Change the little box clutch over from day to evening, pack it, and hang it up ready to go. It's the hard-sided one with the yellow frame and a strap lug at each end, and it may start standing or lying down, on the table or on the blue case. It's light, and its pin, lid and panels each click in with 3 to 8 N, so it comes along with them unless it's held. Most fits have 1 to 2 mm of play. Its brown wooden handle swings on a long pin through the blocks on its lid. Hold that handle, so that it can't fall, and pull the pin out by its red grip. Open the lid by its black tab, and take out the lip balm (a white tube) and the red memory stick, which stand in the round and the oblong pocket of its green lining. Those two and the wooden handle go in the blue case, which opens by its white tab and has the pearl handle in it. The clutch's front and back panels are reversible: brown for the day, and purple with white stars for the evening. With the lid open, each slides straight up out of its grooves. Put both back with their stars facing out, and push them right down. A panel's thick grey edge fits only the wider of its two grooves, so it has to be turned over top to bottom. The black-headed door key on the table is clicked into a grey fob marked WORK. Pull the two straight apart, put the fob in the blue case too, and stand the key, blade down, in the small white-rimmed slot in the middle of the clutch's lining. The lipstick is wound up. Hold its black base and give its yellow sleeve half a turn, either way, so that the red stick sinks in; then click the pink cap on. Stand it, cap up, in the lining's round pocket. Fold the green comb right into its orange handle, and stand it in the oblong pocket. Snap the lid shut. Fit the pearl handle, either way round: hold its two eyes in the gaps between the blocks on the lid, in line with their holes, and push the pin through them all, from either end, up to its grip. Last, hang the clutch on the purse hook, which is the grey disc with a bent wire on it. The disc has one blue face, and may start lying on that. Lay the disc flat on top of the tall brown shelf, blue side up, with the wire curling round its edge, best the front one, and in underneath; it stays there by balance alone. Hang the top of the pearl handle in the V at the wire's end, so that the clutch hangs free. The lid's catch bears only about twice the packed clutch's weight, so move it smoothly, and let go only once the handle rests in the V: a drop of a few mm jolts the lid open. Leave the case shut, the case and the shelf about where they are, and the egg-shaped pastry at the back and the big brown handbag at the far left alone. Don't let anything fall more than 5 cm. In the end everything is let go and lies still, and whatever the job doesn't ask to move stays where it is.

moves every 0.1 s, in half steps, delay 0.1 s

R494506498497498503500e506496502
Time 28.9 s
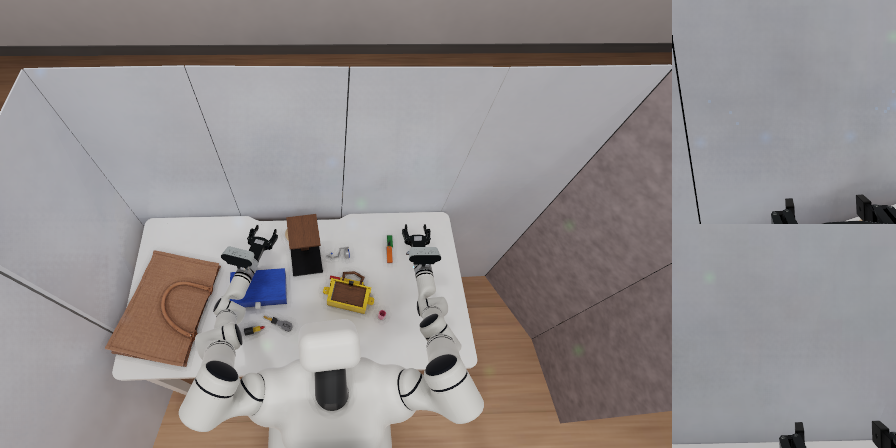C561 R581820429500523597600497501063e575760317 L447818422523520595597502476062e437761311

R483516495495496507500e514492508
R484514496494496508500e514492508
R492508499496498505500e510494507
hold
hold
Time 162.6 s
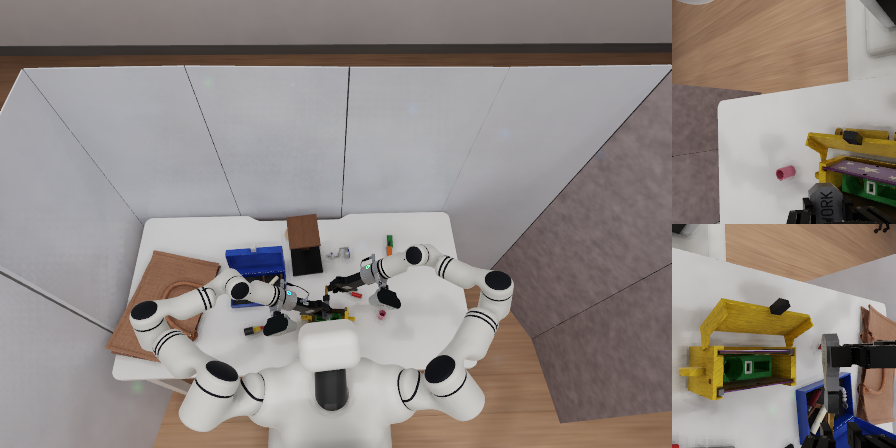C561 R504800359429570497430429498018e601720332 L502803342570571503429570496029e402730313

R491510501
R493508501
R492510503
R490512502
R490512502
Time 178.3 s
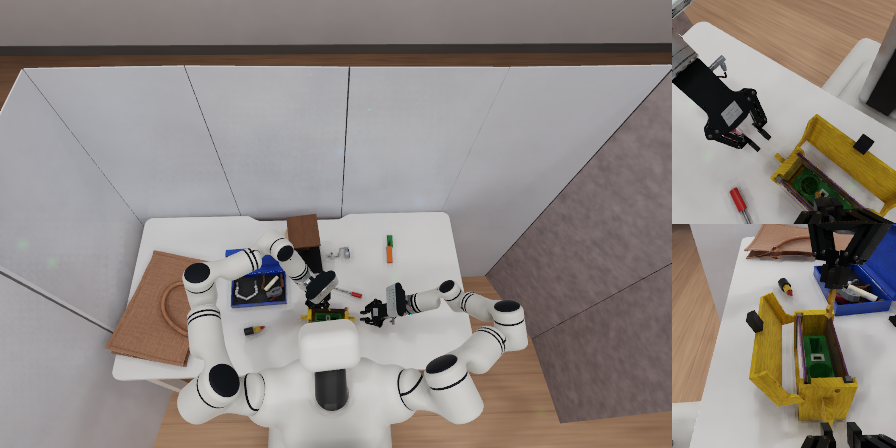C561 R531829347428570501501500600018e610733318 L502809349535592485427517434010e430722335

L502510496513534514491
L503510497513532514491
L502510494512532514491
L503508497512532514491
L501508498513532514491
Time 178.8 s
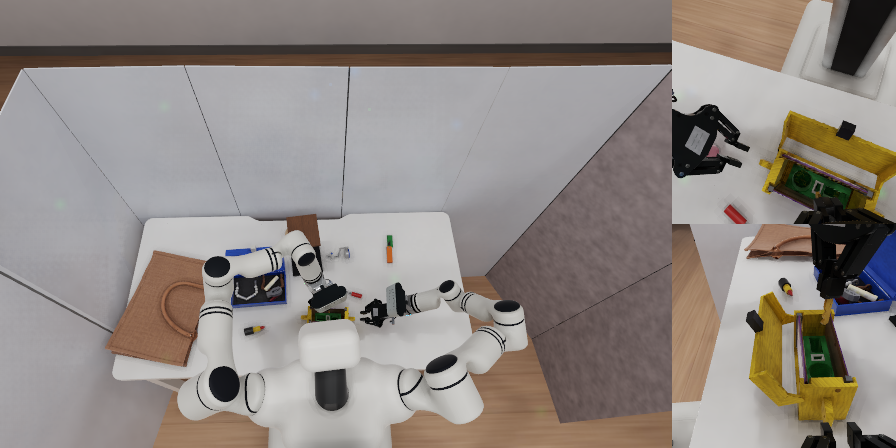C561 R531830347428570501501500600018e610733318 L503812348519597487409513460010e441719338

L503508497514534513491
L502510494513534514491
L502510494513534514491
L502514494512532512491
L502520496511530511491
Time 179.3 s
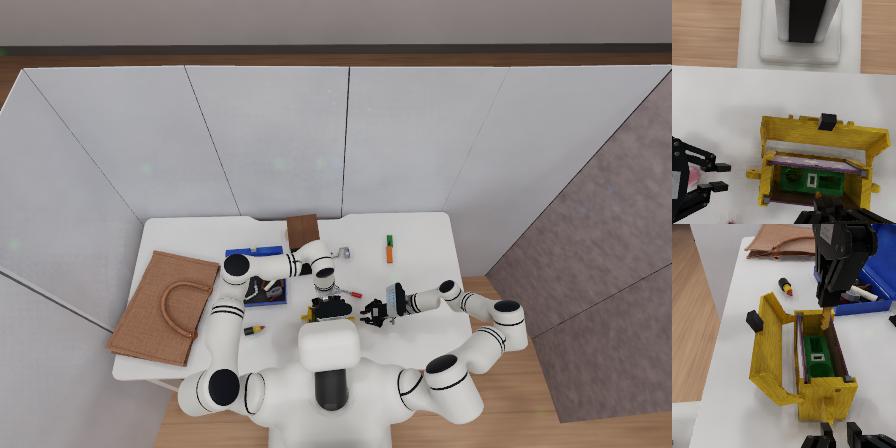C561 R531830347428570501501500600018e610733318 L503814348505600496401504489010e451717338

L501526498506518507491
L503528499503506503491
L500528500
L501524498
L500520500
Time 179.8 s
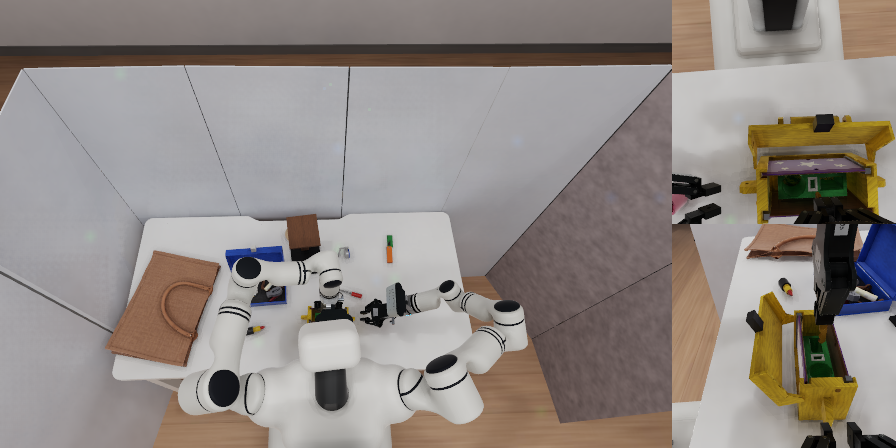C561 R531830347428570501501500600018e610733318 L503820347500600500400500501010e456719338

L499516502
L498516499
L498518499
L498516499
L499510502
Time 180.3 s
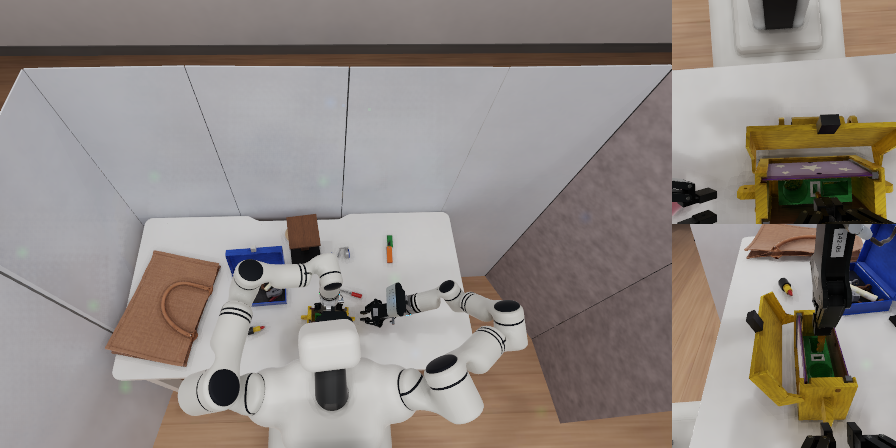C561 R531830347428570501501500600018e610733318 L503824347500600500400500500010e456721337

L499504502
hold
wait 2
L499506497
L497512497501502503491
L497516497
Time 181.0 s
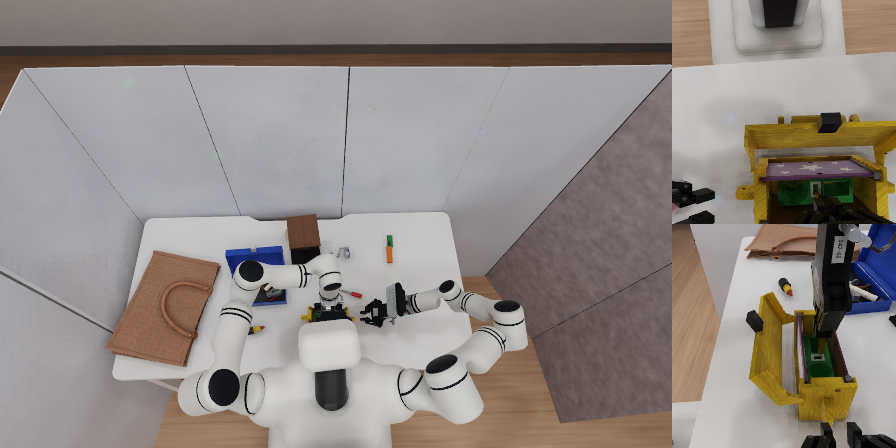C561 R531830347428570501501500600018e610733318 L503825348499600500400499501010e457722337

L501518498
L502518501
L500520500
L500522500
L498522499
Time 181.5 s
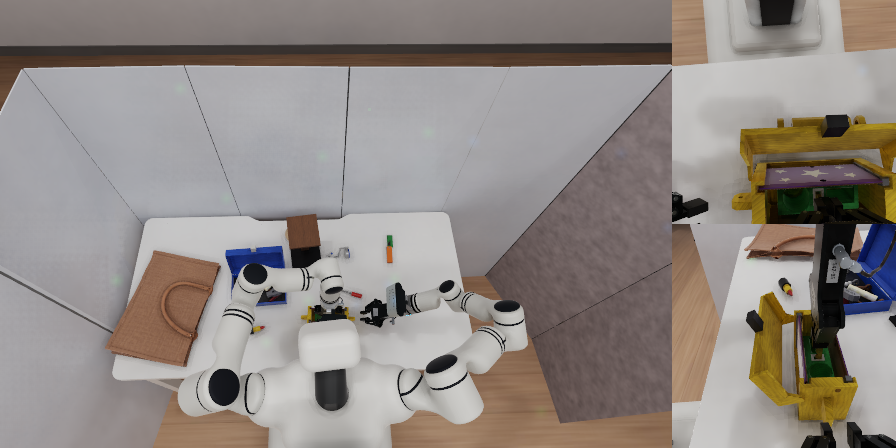C561 R531830347428570501501500600018e610733318 L503830347499600500400499501010e458725336

L498518499
L500516500
L500516500
L501516498
L498514499
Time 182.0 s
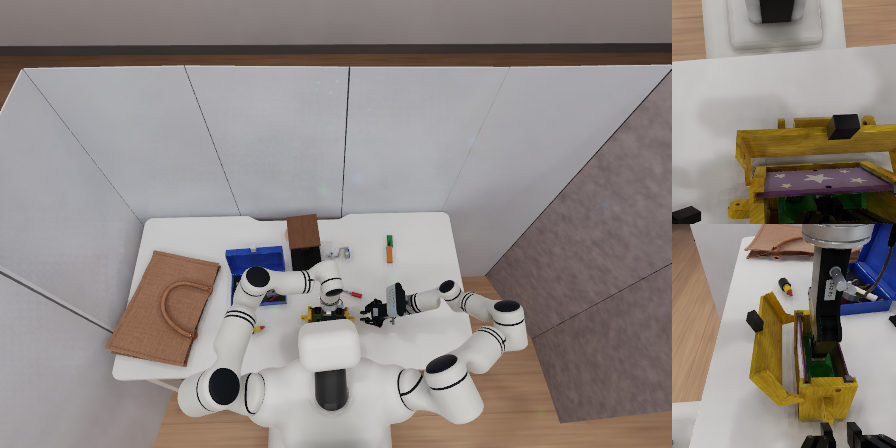C561 R531830347428570501501500600018e610733318 L503834347499600500400499501010e459728335

L500508500
hold
hold
hold
L500500500500500500514
L500500500500500500509
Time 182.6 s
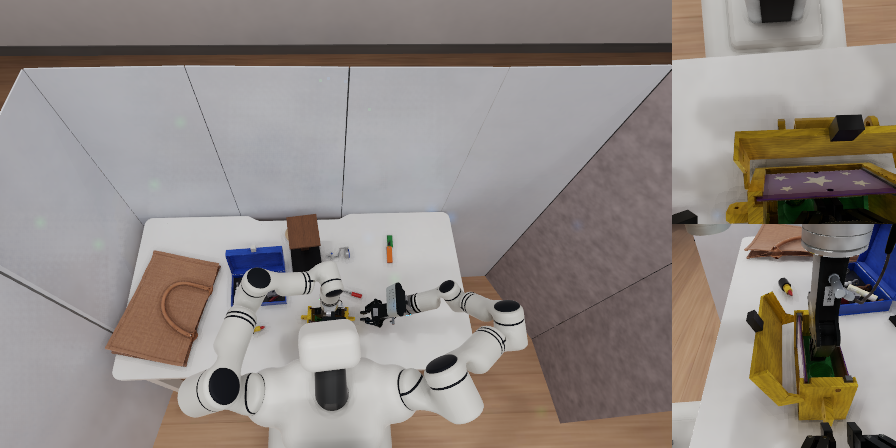C561 R531830347428570501501500600018e610733318 L503835347499600500400499501010e459729335

L500500500500500500507
hold
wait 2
L500456500
L500412500
L488414503501490498500
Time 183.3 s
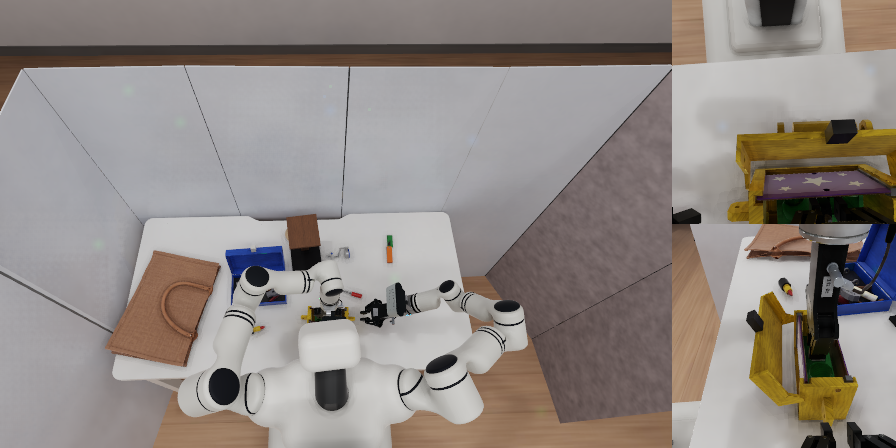C561 R531830347428570501501500600018e610733318 L503830346499600499400499501018e458726336

L471444503503478499500
L456472496500470500500
L452486495500466500500
L448494495499464502500
L449494493499466502500
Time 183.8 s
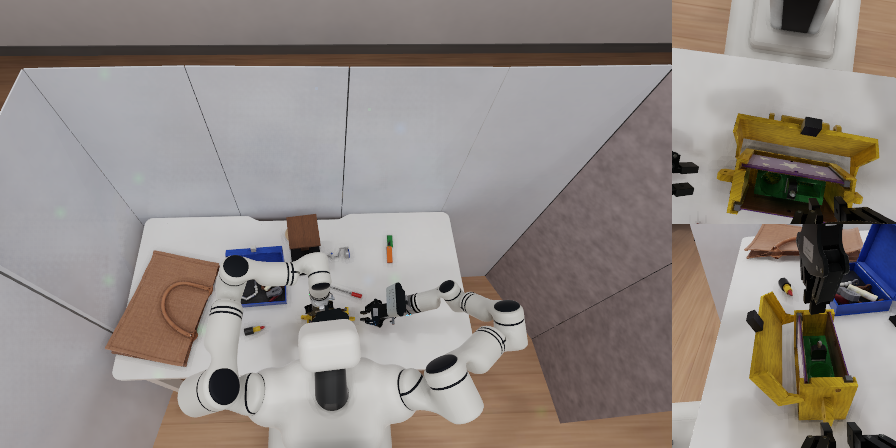C561 R531830347428570501501500600018e610733318 L495820346499600500403499476018e447718338

L449494493500464500500
L449494493500464500500
L448496495500464500500
L450496494500464500500
L449498493500464500500
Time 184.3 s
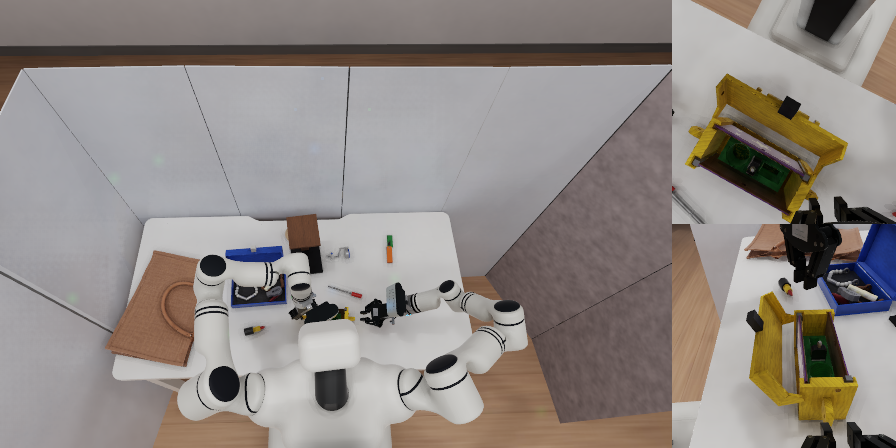C561 R531830347428570501501500600018e610733318 L483818344499600499416499445018e435716337

L449500493500464500500
L447504493500462500500
L449508491500464500500
L449512491500464500500
L449512491500464500500
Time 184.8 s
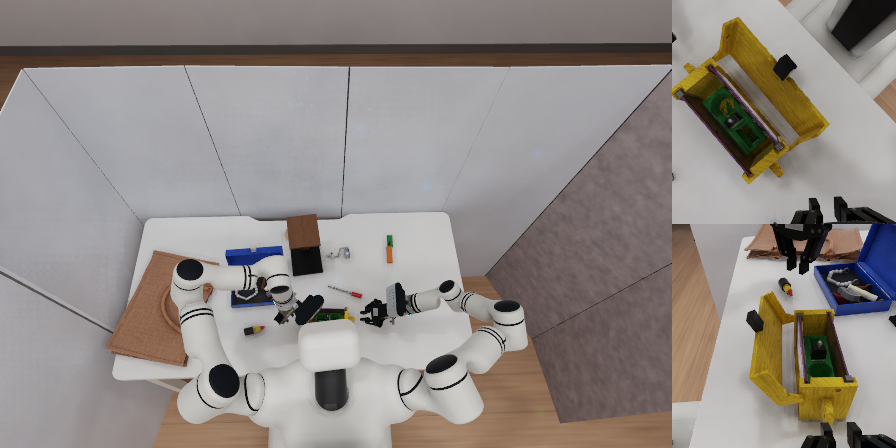C561 R531830347428570501501500600018e610733318 L471819342500600500440500420018e423715333

L447514491500464500520
L449514491500462500520
L449514491499462502512
L449512491500464500500
L449512491500464500500
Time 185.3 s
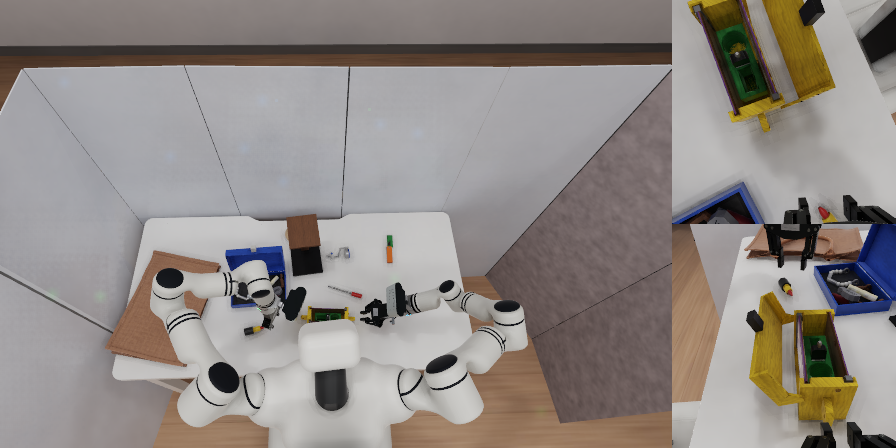C561 R531830347428570501501500600018e610733318 L458823341500600500470500405037e413716327

L447514491500462500500
L449514491500462500500
L448512489500464500500
L470506494500480500500
L474506495500482500500
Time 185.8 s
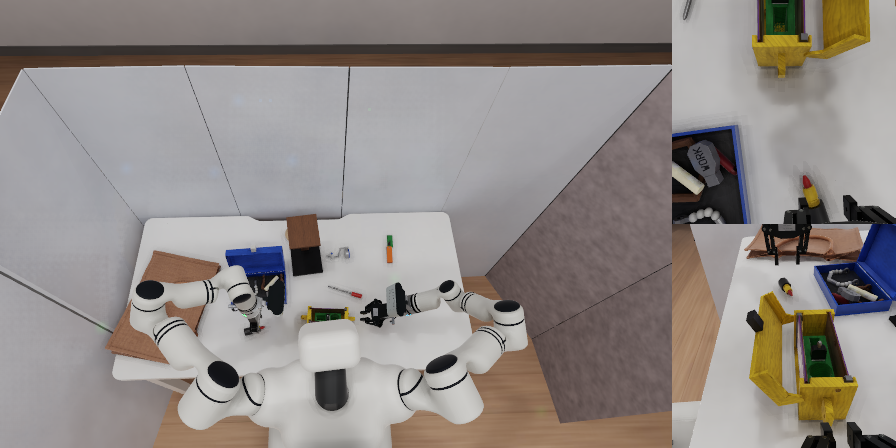C561 R531830347428570501501500600018e610733318 L446826339500600500501500400037e404717320

L473508497500476500500
L466508494499476502500
L481504498500486500500
L486502498500490500500
L486502498500488500500
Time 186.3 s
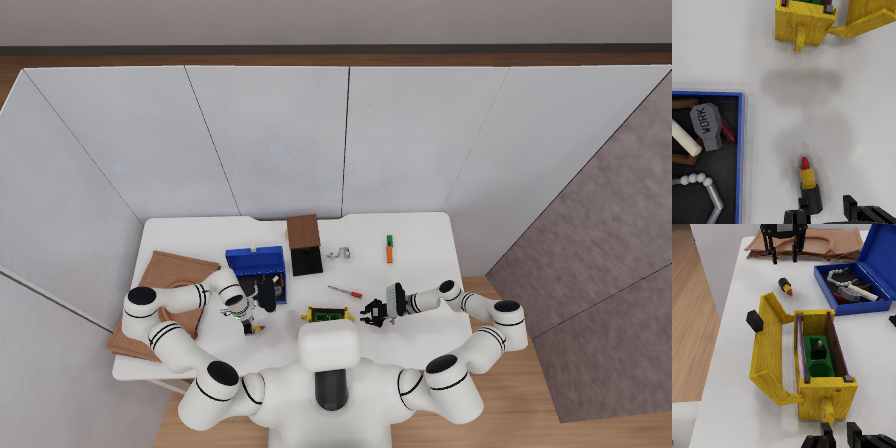C561 R531830347428570501501500600018e610733318 L441828338500600500517500401037e401717316

L481504498500486500500
L483504499500488500500
L484504497500488500500
L486502498500488500500
L487502499500490500500
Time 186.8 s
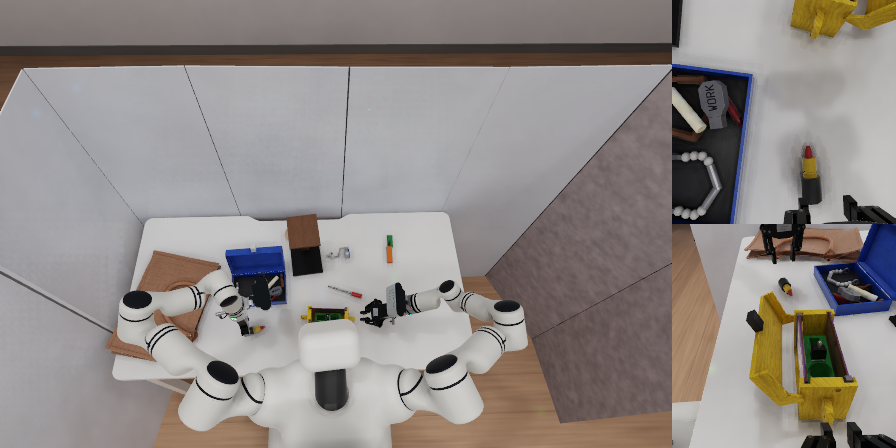C561 R531830347428570501501500600018e610733318 L437829337500600499527499404037e399717314

L493500501
hold
hold
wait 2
L500528500
L500550500
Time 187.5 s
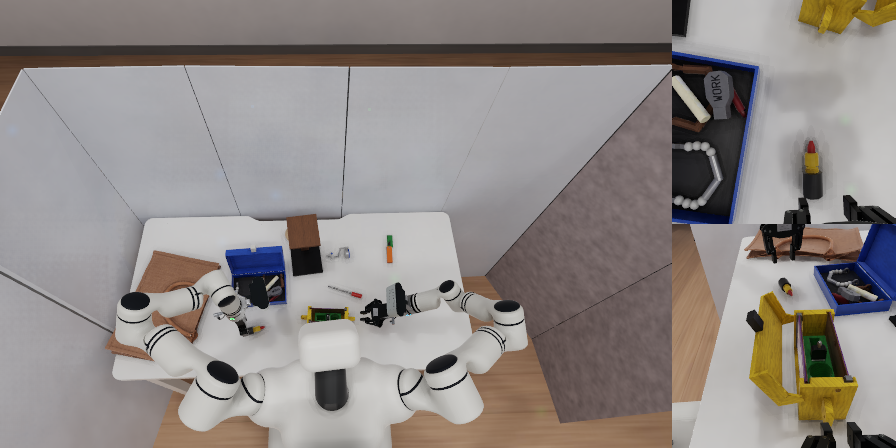C561 R531830347428570501501500600018e610733318 L436830338500600500530500405037e399717313

L501544494500498500500
L502534494
L502534496
L502532496
L503526497
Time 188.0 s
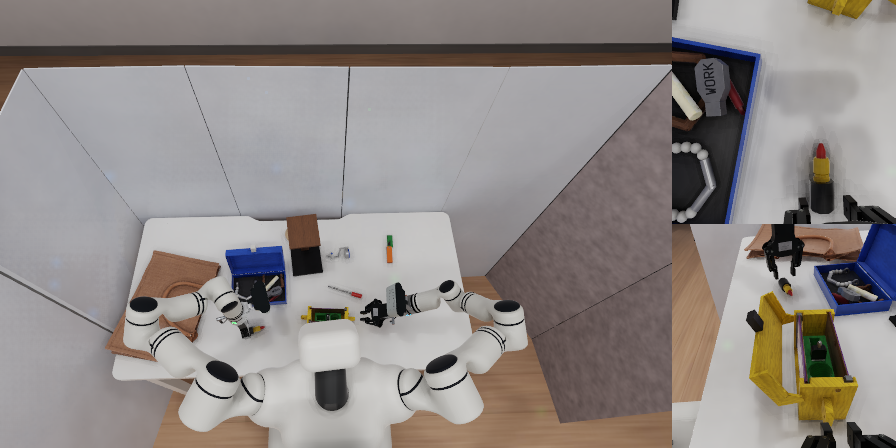C561 R531830347428570501501500600018e610733318 L436839338500600501532501405037e400724313

L503514497
L502512496
L501516498
L502518496
L502516496
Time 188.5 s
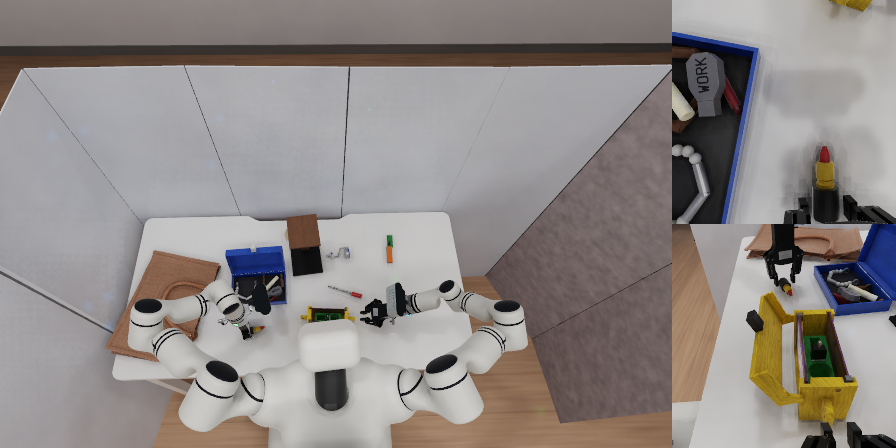C561 R531830347428570501501500600018e610733318 L436844338500600501532501405037e401728313

L501516498
L501512498
L501506498
hold
L501502498500500500462
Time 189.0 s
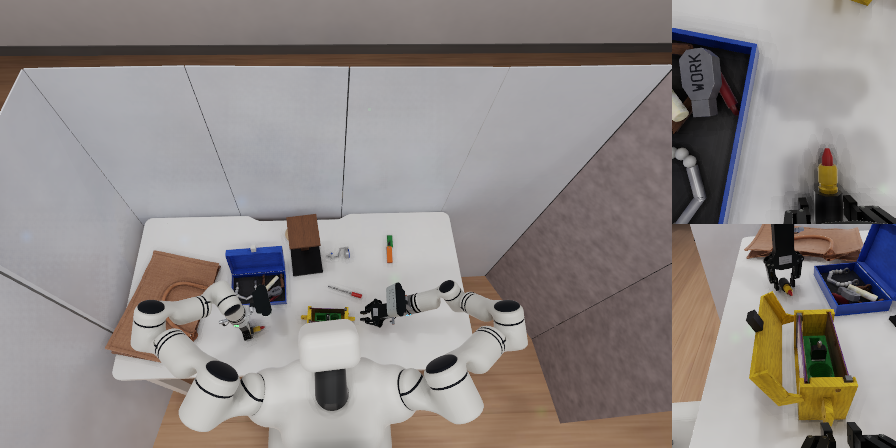C561 R531830347428570501501500600018e610733318 L436846338500600501532501405037e402729313

L502502496500500500462
L502502496498500499476
L501502498498500499477
L501502498500500500478
L502500496500500500477
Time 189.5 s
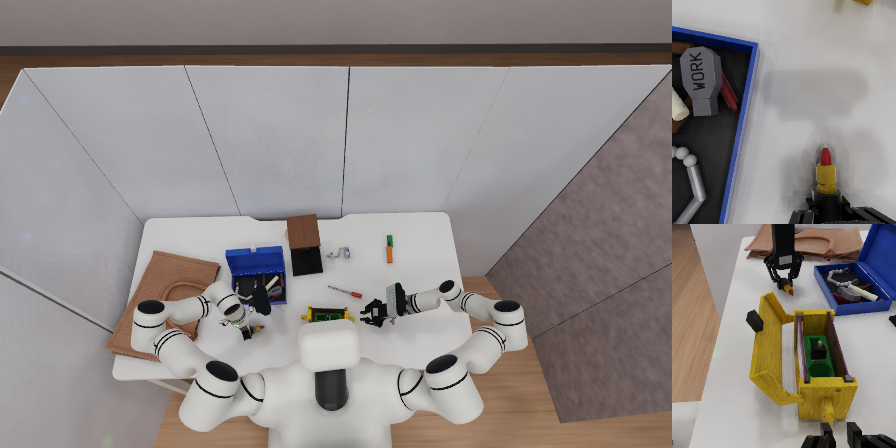C561 R531830347428570501501500600018e610733318 L436846338500600500532500405023e402729313

hold
hold
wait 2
R496488500508492501500 L503472499
R493478501514484502500 L506442501
R493476501515484500500 L503430508
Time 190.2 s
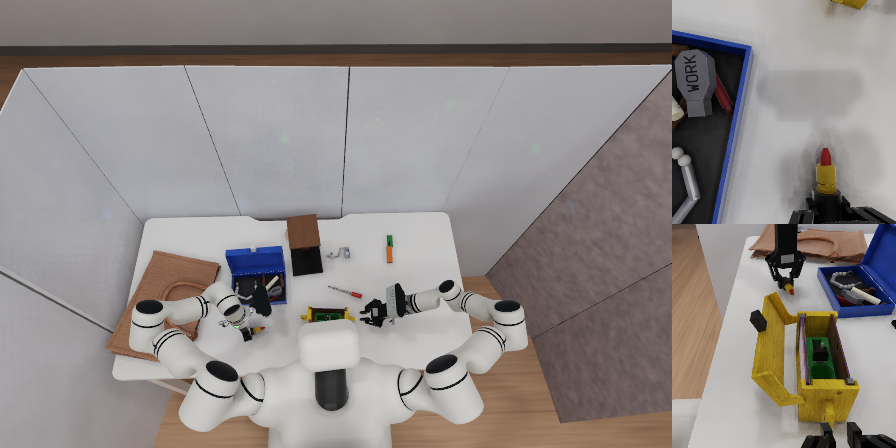C561 R530828347428569501497496600018e611732318 L437843336501600499532499405023e401728313

R493476501518484499500 L524440515504504491490
R490472502520482500500 L541448515504506484490
R494474504515482500500 L547454518504506484490
R494474504515484500500 L549456517505506483490
R492474503517482501500 L558456518506506481490
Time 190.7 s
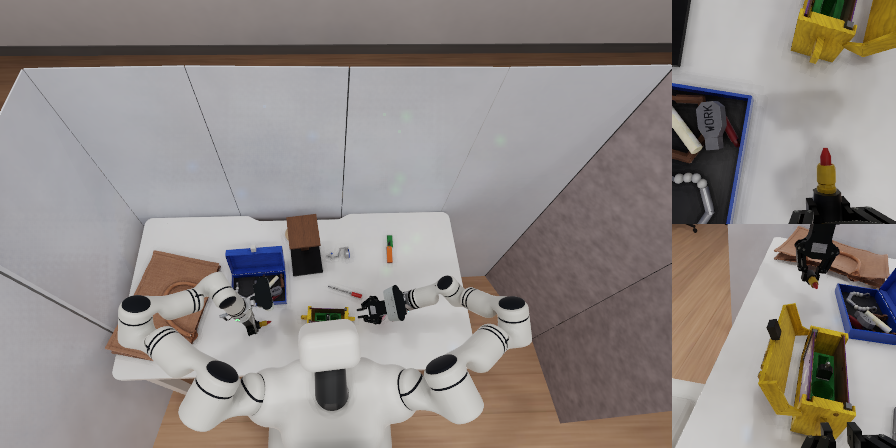C561 R528822348428569500482481597018e612728319 L445829338511599501528498404023e398719312

R493474501517482501500 L556458517506506481490
R495476502518484499515 L557458515505508483490
R493474501518482499515 L558456518504506480490
R492474503517482501509 L558458518504506480490
R492474503517482501500 L555458519505506483490
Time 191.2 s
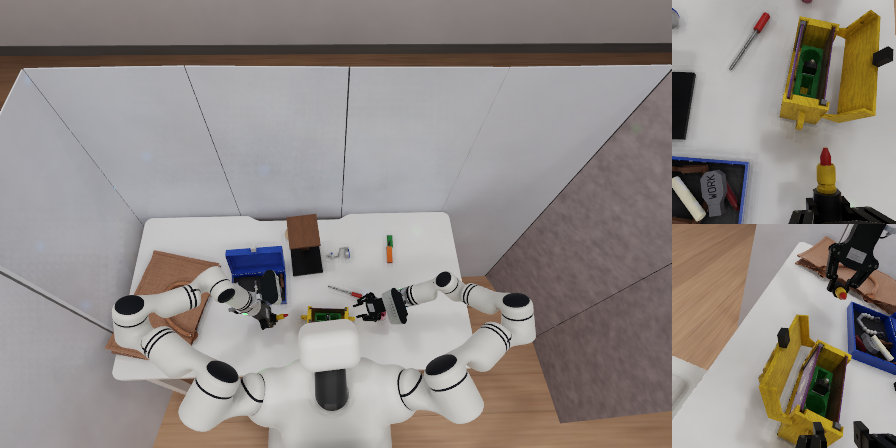C561 R526816348428569500467466588031e612724320 L461819341529596503522497402023e397716312

R492474499518482499500 L558458516506506481490
R493474501518482499500 L560458517506506481490
R494474504517482501500 L560464517504506480490
R492474503517482501500 L563468516505508478490
R492476499515484500500 L562470518505506478490
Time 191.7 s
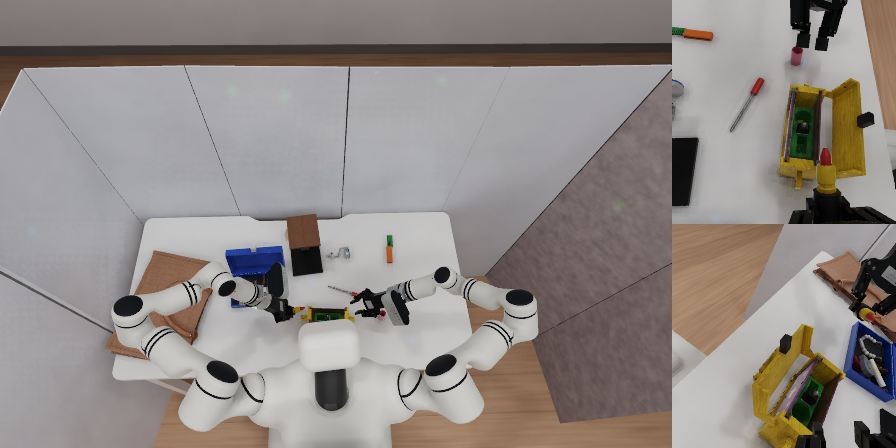C561 R523810349428569499454453575032e613721321 L476809344545589504515497401023e397717312

R492474499516482498500 L564476514502506479490
R493474501518482499500 L569478516503506477490
R491472505519482502500 L567480516505506478490
R495476502517482501500 L567480516505506478490
R494474499518482499500 L569480516503506477490
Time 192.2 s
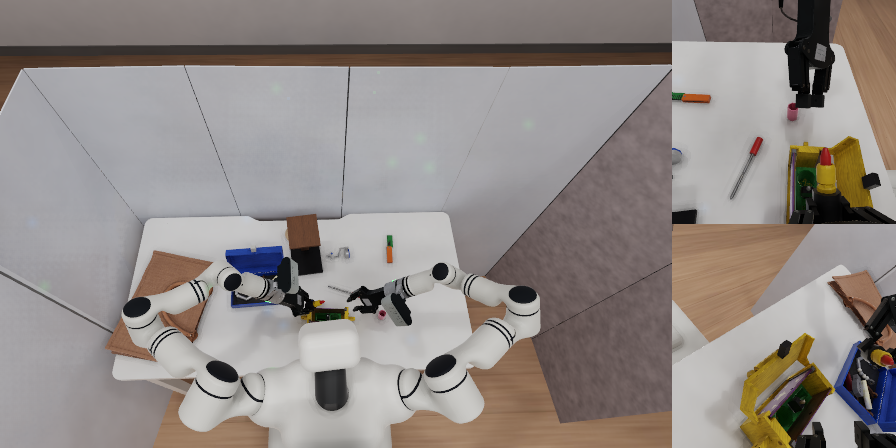C561 R521804349428569498443443559032e613717322 L492804348562579504508499400023e400724313

R494476499516484498500 L567480516503506477490
R490470502520480500500 L537490509501502487490
R490464504524474499500 L512498503
R488462502526474500500
R488464502526474500500
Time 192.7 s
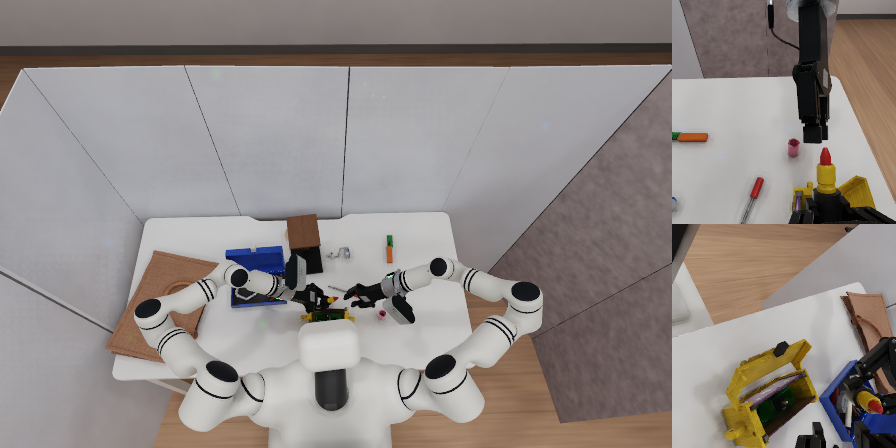C561 R518796350428570498434434536032e612713323 L502801350570571503505500400023e404731315

R494480498513484499500
R496482500512486498500
R494478499515484500500
R493476501517484501500
R499488497509490499500e497482503
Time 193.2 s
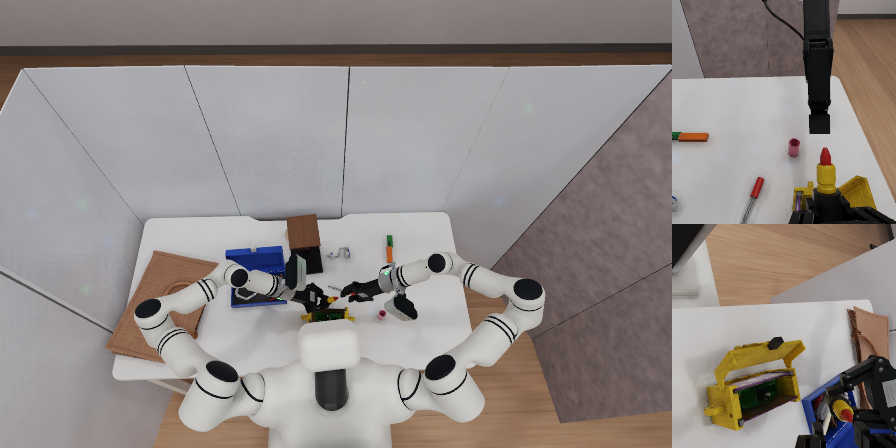C561 R516790350429570497430430514032e612709323 L502801350570571503505500400023e404731315

R499490497507492499500e497482503
R495484502509492499500
R495482502511490500500
R497486501511490500500
R496486498509490499500
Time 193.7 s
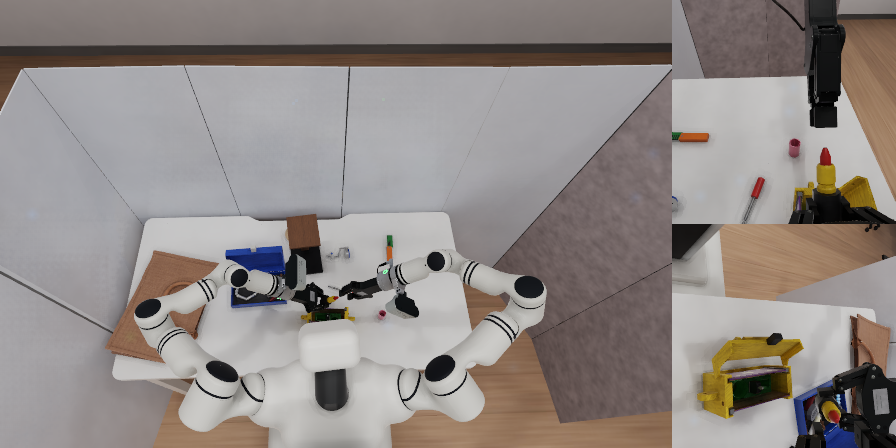C561 R515787350429570497430429503032e611706324 L502801350570571503505500400023e404731315

R499490497505492498500
R501496498
hold
hold
hold
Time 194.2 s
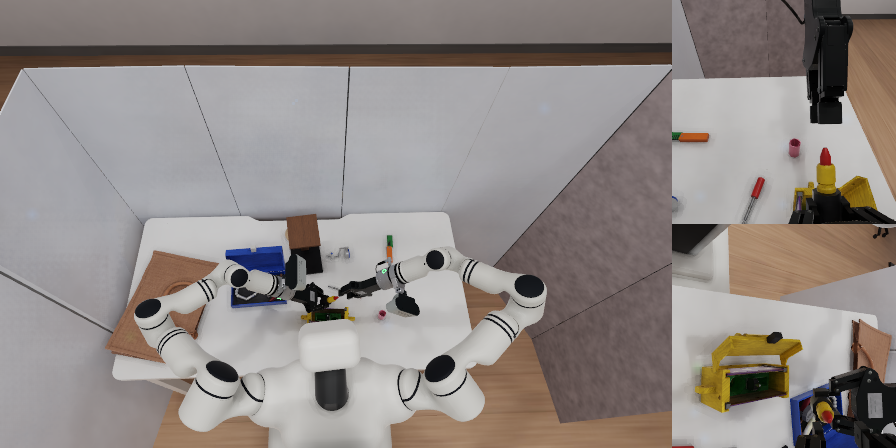C561 R514785350429571497429429497032e611706324 L502801350570571503505500400023e404731315

R486518498500500504500
R472532499499500506500
R474530495498500506500
R474522495
R477522499
R478518500
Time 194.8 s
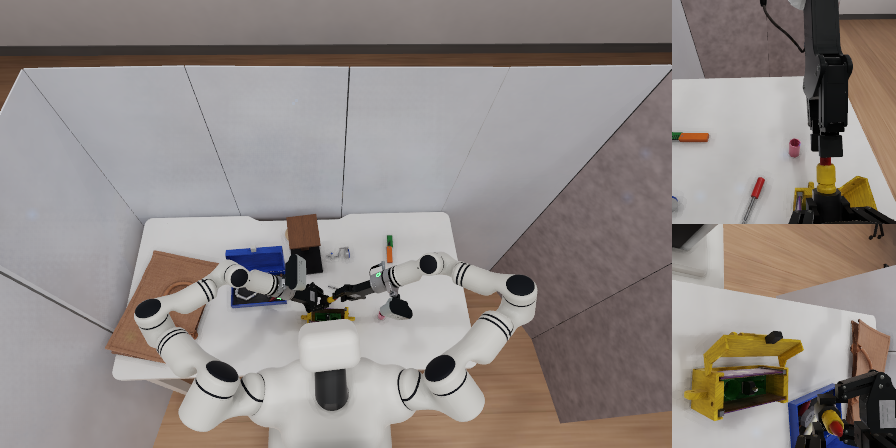C561 R509791350427569496431427497032e609711326 L502801350570571503505500400023e404731315

R485508500
R487506499
R489508500
R487510499
R487510501
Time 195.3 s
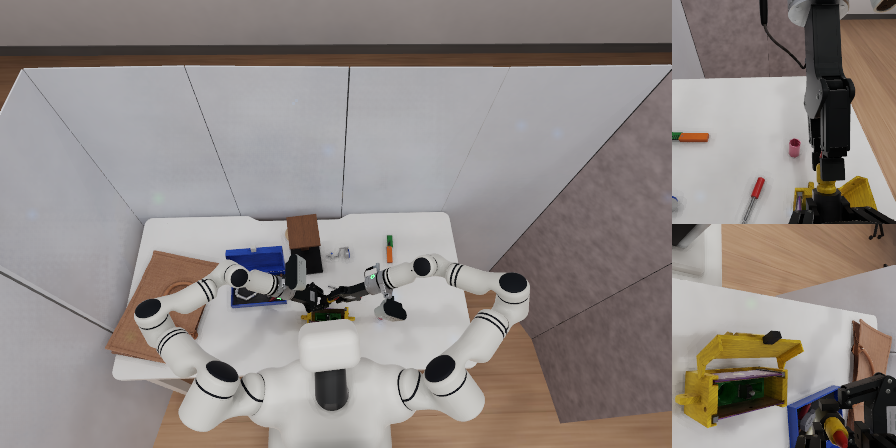C561 R506794350427569496431427497032e607714328 L502801350570571503505500400023e404731315

R487510501
R489508500
R494504499
R496502500
R497502501499500502469
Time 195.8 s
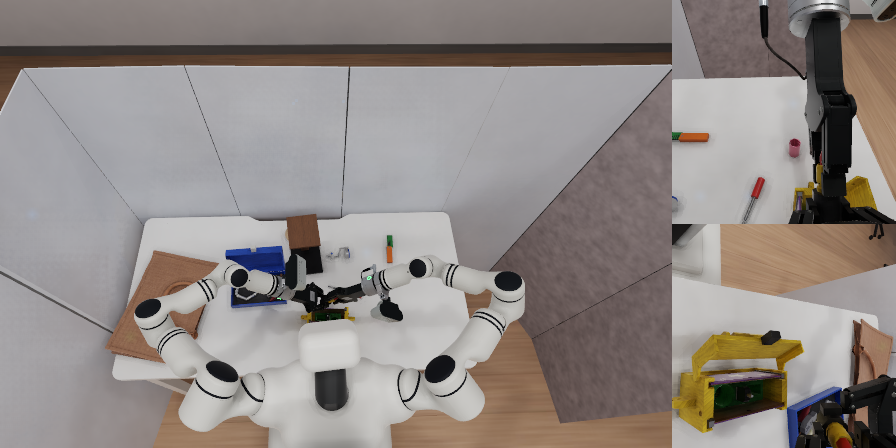C561 R504796349427569496432427497032e605715329 L502801350570571503505500400023e404731315

R499500502499500502469
R500500500498502499481
R499500497498502499485
R498498499502500501485
R498498499500500500485
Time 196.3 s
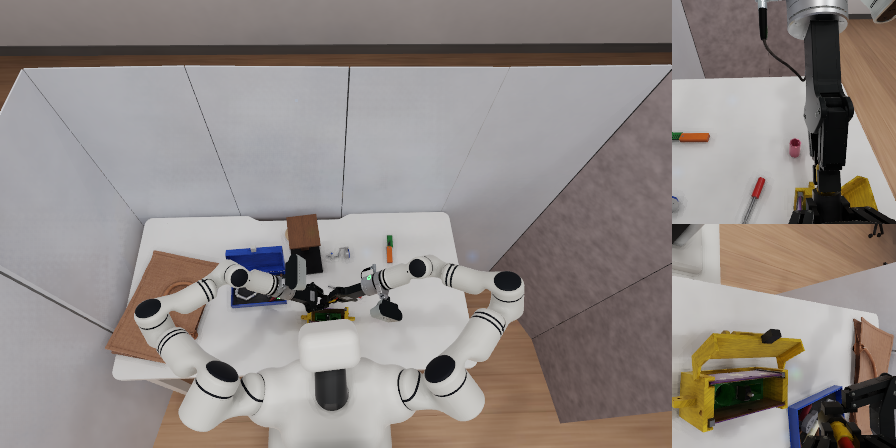C561 R504796350427569497432427497017e605715330 L502801350570571503505500400023e404731315

hold
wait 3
R500500500470528500490
R500500500438558498490
R499498502430566496490
R499498502430566496490
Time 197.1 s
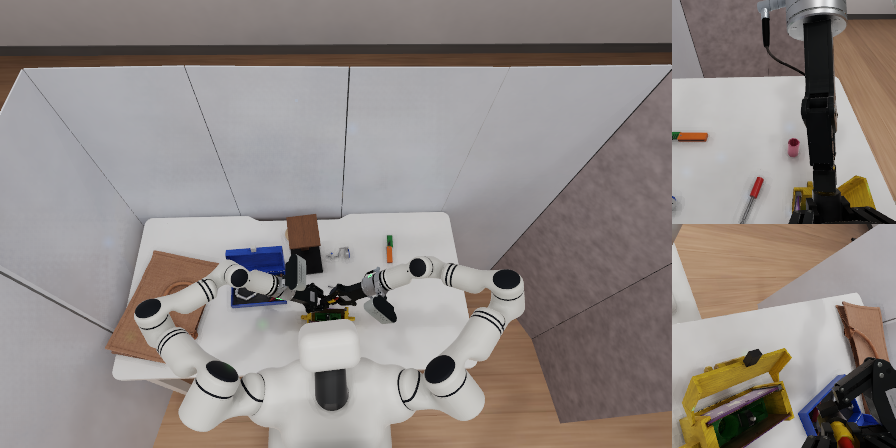C561 R504796349427568496436433538016e604713330 L502801350570571503505499400024e404731315

R499498502430566496490
R498498504432566497490
R499498502432564497490
R499498502430564496490
R499498502430566496490
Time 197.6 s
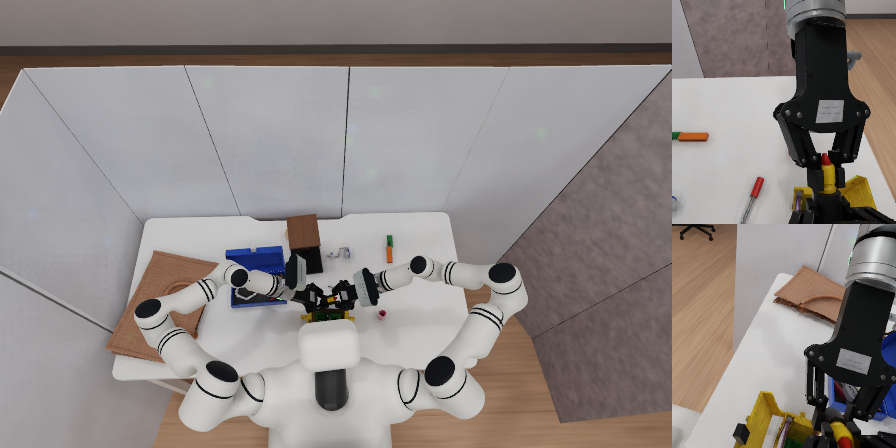C561 R504796350427568496481484597016e602708332 L502801350570571503505500400024e404731315

R499498502432564497490
R499498502432564497490
R500498500430564496490e480472511
R498498499431564494490e478470510
R497496501431564494490
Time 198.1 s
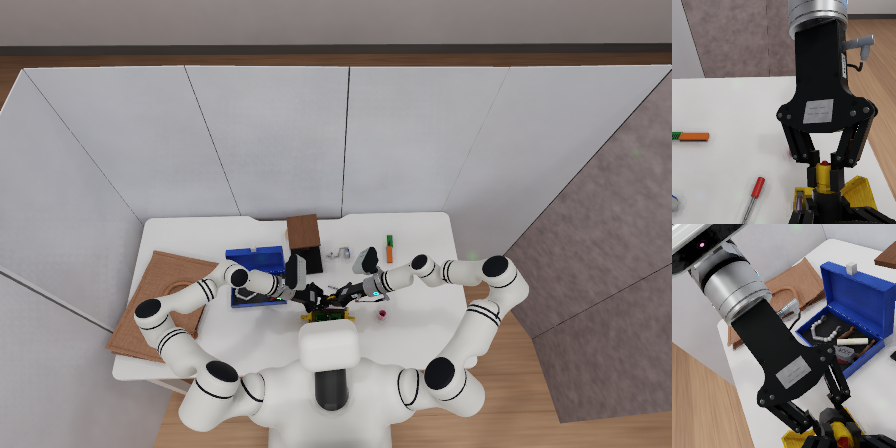C561 R504796350427568496541548577016e598703334 L502801350570571503505500400024e404731315

R498498499432564497490
R498498499432566497490
R498498499430566496490
R498498499430564496490
R498498499461534499490
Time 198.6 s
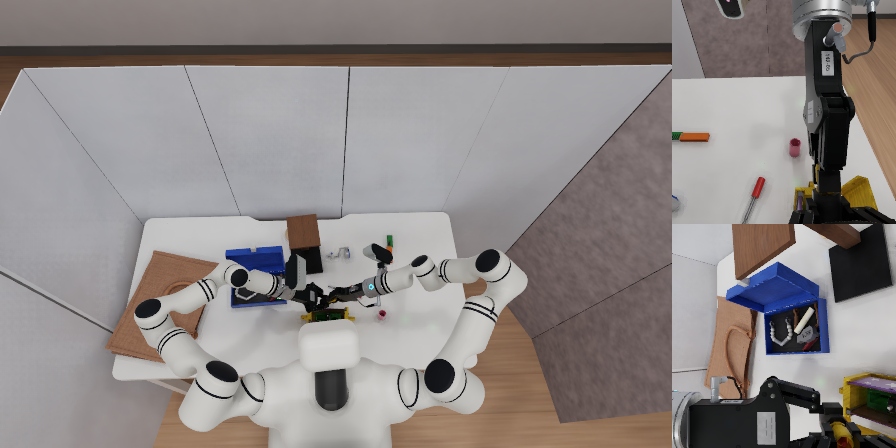C561 R504796350427568497568573495017e594698336 L502801350570571503505500400024e404731315

R498498499494506499484
R498500499500500500485
R498500499500500500485
R500500500500498500515
R500500500500498500515
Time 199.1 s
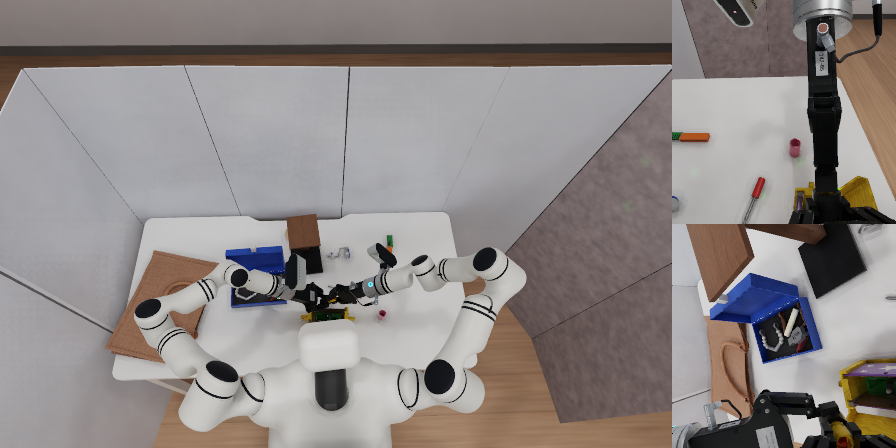C561 R504796350427569497568571482017e593697336 L502801350570571503505500400023e404731315

R498500499500500500512
hold
hold
hold
hold
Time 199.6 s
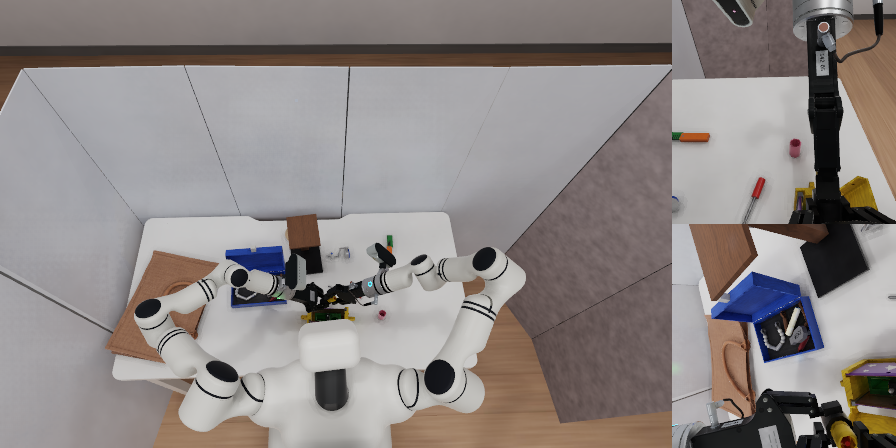C561 R504796350427568496568571482030e593696336 L502801350571571503505500400024e404731315

R534474501502500501500
R565448501504498500500
R567468507518498499500
R550498506531498498500
R548526494534500497500
R551534493534502497500
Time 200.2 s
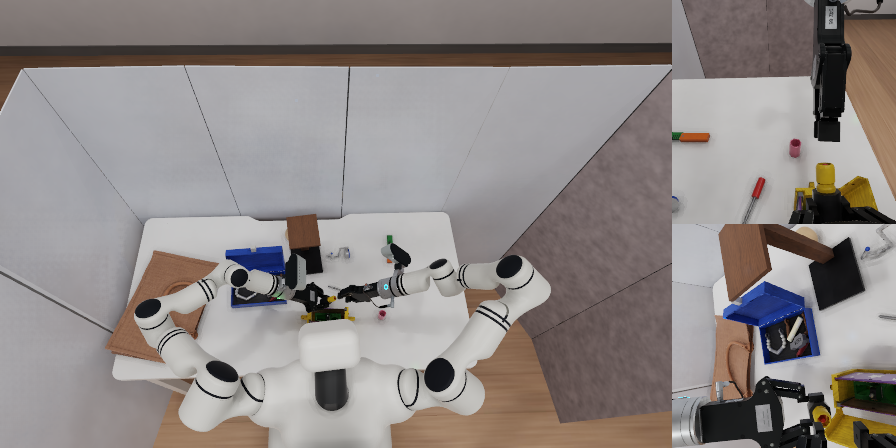C561 R515791349427568505568573497030e604693328 L502801350571571503505500400024e404731315

R552540490530504495500
R553542488528504495500
R551540487530504495500
R548540484528504495500
R545542480527506494500
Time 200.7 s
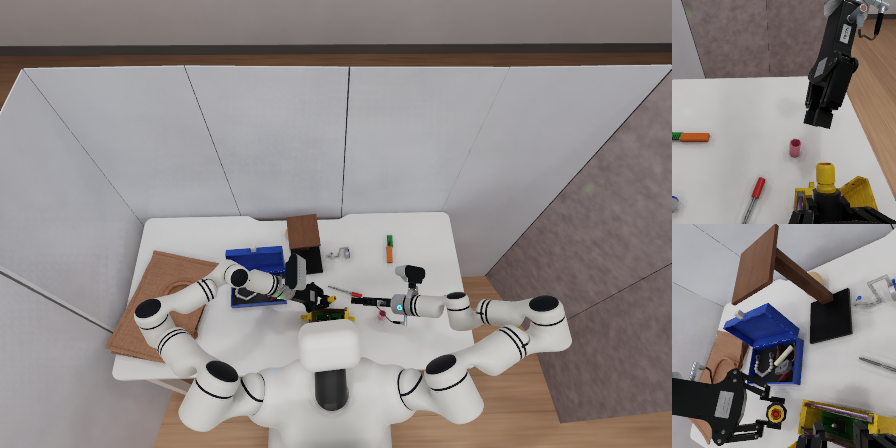C561 R526798349429565527570567522030e621709310 L502801350571571503505500400024e404731315

R542538483529506493500
R541540480527506492500
R540540482527506492500
R539544484528506490500
R539552484529508488500
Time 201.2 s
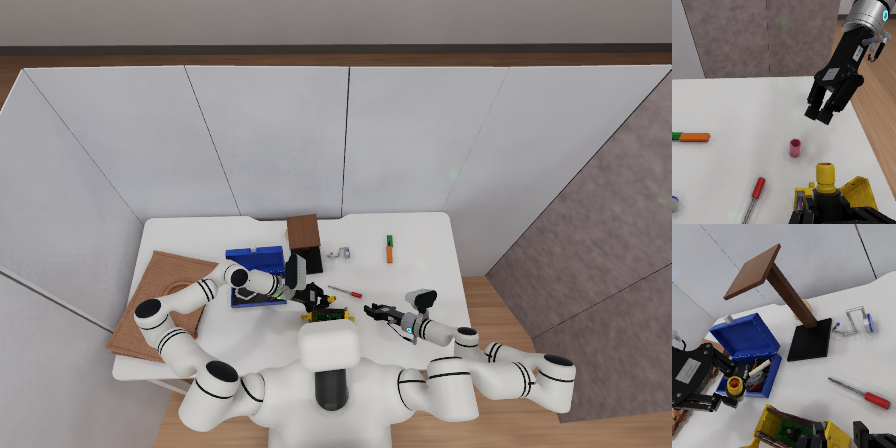C561 R536806347435560547576551540030e625727283 L502801350571571503505500400024e404731315

R537558485529508488511
R535566484526508489511
R518542488513506495507
R515542489513506495500
R526550496525502487500
